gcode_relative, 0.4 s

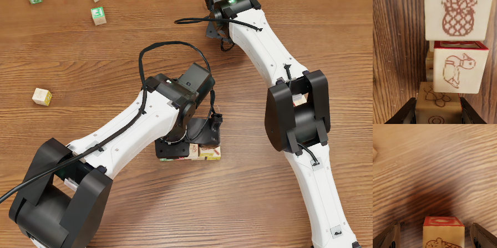R 577 -101 20, 42 -17 -89, -37 -93 1, 62. L 273 52 59, -1 1 -100, -100 -2 1, 30. Camera 28 30 890, 33 -1 -94, -3 -100 0

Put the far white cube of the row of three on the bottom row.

T1 G91 G1 X0.0 Y0.0 Z0.0 A0.0 B0.0 C0.0 S62.1
T2 G91 G1 X-0.9 Y-0.6 Z0.2 A0.0 B0.0 C0.0 S18.5
